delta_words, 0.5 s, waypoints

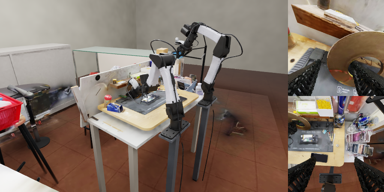R 292 234 1368, -36 89 29, 63 0 78, 94. L -108 477 1207, -72 38 58, 50 -30 81, 73. Camera 549, 0 39 92, 100 0 0

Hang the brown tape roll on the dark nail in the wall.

L left 1 down 1 away 6 cw 2 close 1
